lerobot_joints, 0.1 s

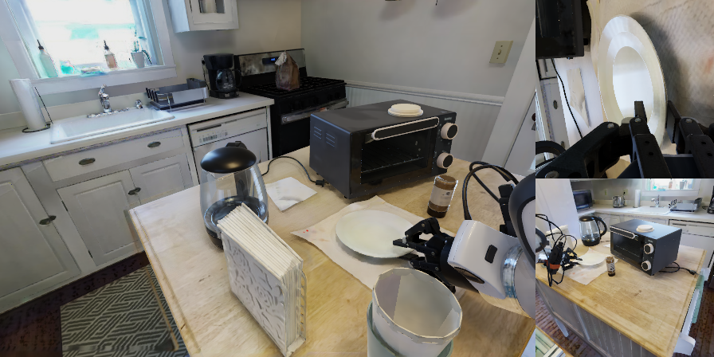R joints 46 16 -23 -158 -136 132 89, 444 51 36, 80 -28 -53, -50 18 -85, 23. Camera 297 484 422, 70 -53 -48, -62 -78 -6
{"j1.pos": 46.0, "j2.pos": 16.0, "j3.pos": -23.2, "j4.pos": -157.8, "j5.pos": -136.4, "j6.pos": 131.8, "j7.pos": 89.3, "grip.pos": 26}

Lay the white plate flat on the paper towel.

{"j1.pos": 46.0, "j2.pos": 15.9, "j3.pos": -23.1, "j4.pos": -157.9, "j5.pos": -136.2, "j6.pos": 132.0, "j7.pos": 89.3, "grip.pos": 25}
